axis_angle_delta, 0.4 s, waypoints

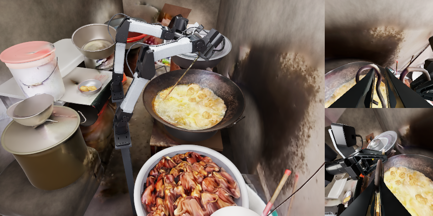R 486 16 463, 28 89 -36, 73 -44 -52, 7. L 535 76 454, 83 -51 -24, -42 -84 34, 24. Camera 33 -1008 948, 17 76 -63, 98 -22 0

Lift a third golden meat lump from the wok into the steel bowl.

right position: -2.0 5.9 3.9; rotation: 0.88 0.35 -0.33 4.7; gripper: 0.0
left position: -2.2 4.7 2.6; rotation: 0.50 0.74 -0.45 5.3; gripper: 2.3
